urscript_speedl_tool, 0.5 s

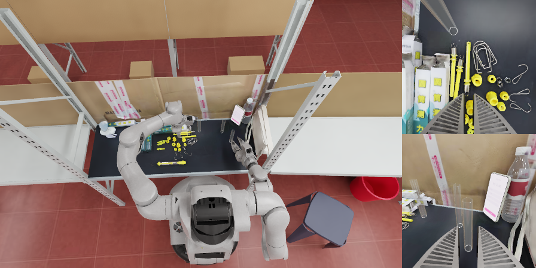R 215 1349 664, -28 42 86, 95 0 31, 32. L -141 1389 724, -1 100 4, 15 4 -99, 15. Camera 1453, 0 89 46, 100 0 0

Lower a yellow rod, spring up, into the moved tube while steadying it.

speedl(in_tool([0.000, 0.000, 0.000, 0.00, 0.00, 0.00]), a=5) # right
rq_move(185) # right
speedl(in_tool([-0.002, -0.002, 0.019, -0.01, 0.00, -0.02]), a=5) # left
rq_move(223) # left
